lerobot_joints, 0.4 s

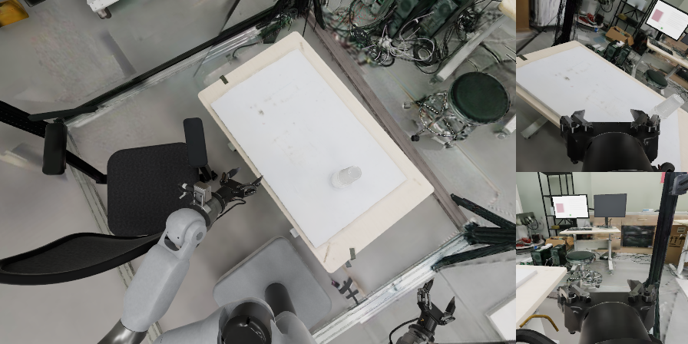R joints -76 82 31 114 6 -25 -7, 540 -194 113, 95 16 -27, 16 -99 -1, 88. L joints 139 -73 -105 -134 -98 38 -1, 221 525 233, 80 17 -58, 45 -81 38, 88. Camera 151 377 1049, 11 16 -98, 81 -59 -1
{"right_j1.pos": -76.5, "right_j2.pos": 81.6, "right_j3.pos": 30.9, "right_j4.pos": 114.4, "right_j5.pos": 6.3, "right_j6.pos": -24.5, "right_j7.pos": -6.8, "right_grip.pos": 100, "left_j1.pos": 138.9, "left_j2.pos": -73.0, "left_j3.pos": -105.0, "left_j4.pos": -134.0, "left_j5.pos": -97.7, "left_j6.pos": 38.2, "left_j7.pos": -1.2, "left_grip.pos": 100}

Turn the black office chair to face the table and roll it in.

{"right_j1.pos": -76.5, "right_j2.pos": 81.6, "right_j3.pos": 30.9, "right_j4.pos": 114.4, "right_j5.pos": 6.3, "right_j6.pos": -24.5, "right_j7.pos": -6.8, "right_grip.pos": 100, "left_j1.pos": 144.9, "left_j2.pos": -56.7, "left_j3.pos": -106.8, "left_j4.pos": -123.1, "left_j5.pos": -114.2, "left_j6.pos": 34.2, "left_j7.pos": -23.7, "left_grip.pos": 100}
